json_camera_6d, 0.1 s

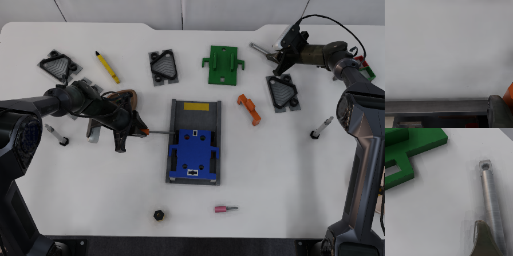R 260 -244 1002, -54 -24 81, 59 -79 17, 33. L -143 8 871, 51 35 78, 4 -92 39, 16. Camera 858, 0 -38 -92
{"right": {"position": [0.260, -0.244, 1.002], "rotation": [-0.598, -0.571, -0.562, 0.595, -0.787, 0.165], "gripper": 0.033}, "left": {"position": [-0.143, 0.008, 0.871], "rotation": [-0.858, 0.172, 0.483, 0.035, -0.920, 0.390], "gripper": 0.016}}

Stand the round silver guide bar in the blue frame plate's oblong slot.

{"right": {"position": [0.254, -0.244, 1.008], "rotation": [-0.608, -0.563, -0.560, 0.579, -0.797, 0.173], "gripper": 0.032}, "left": {"position": [-0.143, 0.008, 0.871], "rotation": [-0.859, 0.174, 0.482, 0.033, -0.920, 0.391], "gripper": 0.000}}
